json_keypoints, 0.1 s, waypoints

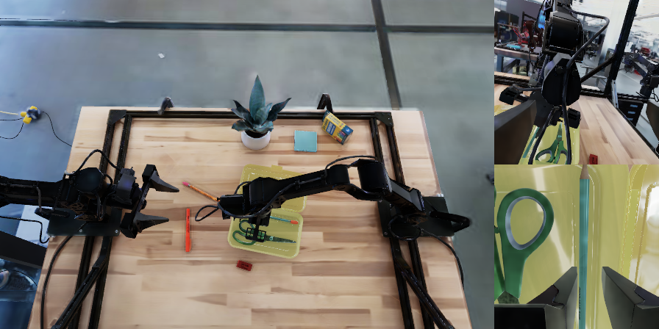R 3 -29 43, 17 -4 -99, 96 -21 17, 16. L -33 209 232, -16 -98 6, -96 17 20, 80. Camera -301 26 1046, 42 -1 -91, 0 -100 1
{"right": {"points": [-16.6, -24.4, 161.1, -14.1, -24.9, 39.8, 21.0, -32.4, 46.0]}, "left": {"points": [-13.8, 327.3, 224.5, -81.6, 217.9, 242.0, 14.6, 200.5, 222.0]}}

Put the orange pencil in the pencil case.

{"right": {"points": [-17.3, -25.3, 177.3, -14.1, -25.4, 55.9, 21.1, -33.0, 62.4]}, "left": {"points": [-13.9, 327.3, 224.6, -81.8, 218.0, 242.0, 14.4, 200.5, 222.0]}}
